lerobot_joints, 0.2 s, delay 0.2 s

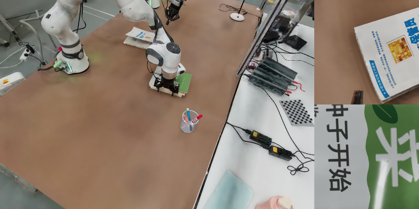R joints 16 35 -9 -111 15 144 -103, 611 -441 6, -1 5 -100, 99 17 0, 88. L joints -2 17 -45 -129 -31 150 84, 367 60 150, -17 -48 -86, -97 21 7, 0. Camera 851 -1164 881, -22 56 -80, 89 46 8
{"right_j1.pos": 16.3, "right_j2.pos": 35.3, "right_j3.pos": -9.3, "right_j4.pos": -110.9, "right_j5.pos": 15.0, "right_j6.pos": 144.1, "right_j7.pos": -103.0, "right_grip.pos": 100, "left_j1.pos": -1.7, "left_j2.pos": 16.7, "left_j3.pos": -44.6, "left_j4.pos": -129.1, "left_j5.pos": -31.4, "left_j6.pos": 149.7, "left_j7.pos": 83.6, "left_grip.pos": 0}

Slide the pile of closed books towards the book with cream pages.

{"right_j1.pos": 20.7, "right_j2.pos": 35.0, "right_j3.pos": -7.5, "right_j4.pos": -111.0, "right_j5.pos": 14.4, "right_j6.pos": 144.6, "right_j7.pos": -97.6, "right_grip.pos": 100, "left_j1.pos": -2.9, "left_j2.pos": 17.7, "left_j3.pos": -41.8, "left_j4.pos": -128.7, "left_j5.pos": -32.5, "left_j6.pos": 155.6, "left_j7.pos": 76.8, "left_grip.pos": 0}
